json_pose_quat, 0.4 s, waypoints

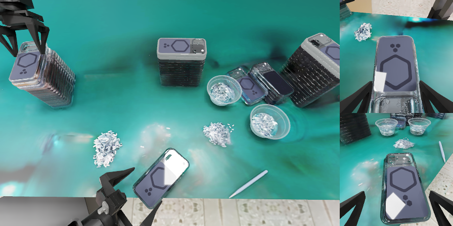R 553 -66 83, 86 25 -46, 28 -96 0, 98. L 417 397 178, -24 -68 -69, -94 34 0, 70. Camera 606 -110 512, 20 40 -90, 89 -46 -1
{"right": {"position": [0.553, -0.066, 0.083], "rotation": [0.073, -0.845, -0.118, -0.516], "gripper": 0.098}, "left": {"position": [0.417, 0.397, 0.178], "rotation": [0.321, 0.528, -0.753, 0.227], "gripper": 0.070}}

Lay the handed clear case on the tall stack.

{"right": {"position": [0.560, -0.071, 0.089], "rotation": [0.073, -0.843, -0.118, -0.519], "gripper": 0.100}, "left": {"rotation": [0.321, 0.529, -0.752, 0.226], "gripper": 0.065}}
